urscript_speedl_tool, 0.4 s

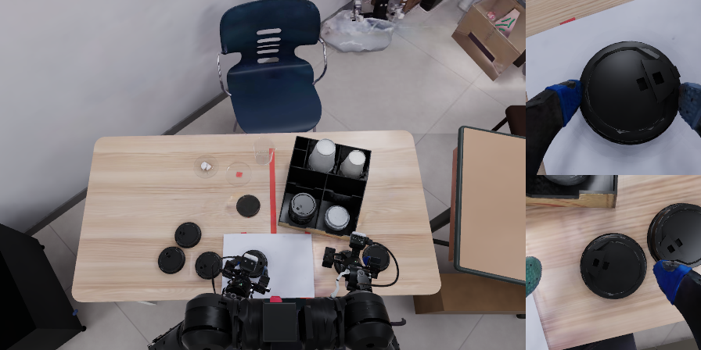R 269 1211 229, 10 87 48, 98 0 -21, 94. L -33 1245 207, 27 68 68, 93 0 -37, 75. Camera 1293, 0 92 38, 100 0 0

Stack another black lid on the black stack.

speedl(in_tool([0.000, 0.000, 0.000, 0.00, 0.00, 0.00]), a=5) # right
rq_move(0) # right
speedl(in_tool([0.120, 0.024, 0.028, -0.12, -0.03, 0.14]), a=5) # left
rq_move(88) # left
